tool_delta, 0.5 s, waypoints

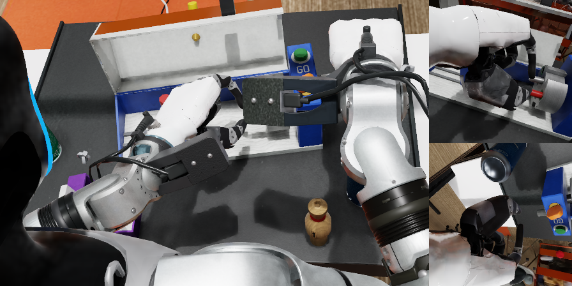R 70 563 480, -8 95 31, 11 -30 95, 20, tips 11 86 182, 0 122 181, -11 83 117, -28 85 117, -46 87 119. L -60 641 496, 64 71 30, 0 39 -92, 15, tips 6 -88 181, -4 -120 178, -16 -83 118, -33 -83 117, -51 -87 118. Camera 740, -13 81 57, 99 16 0

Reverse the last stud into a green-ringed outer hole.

R599513509538479481498t500500500m500500500 L476483369499545502506t500500500r500500500
